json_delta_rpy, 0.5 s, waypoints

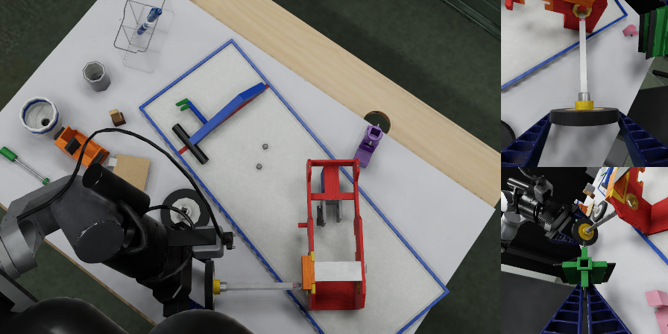R 152 -98 93, 3 98 -21, 47 -20 -86, 8. L 177 105 60, 13 -62 -77, -76 -57 32, 84. Camera 146 -2 1197, 19 14 -97, 59 -81 0

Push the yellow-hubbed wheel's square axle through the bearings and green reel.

{"right": {"position": {"x": 37.5, "y": -22.1, "z": -0.9}, "rotation": {"roll": -3.3, "pitch": 27.0, "yaw": -21.8}, "grip": 0.00}, "left": {"position": {"x": 0.0, "y": 0.0, "z": 0.1}, "grip": 0.42}}
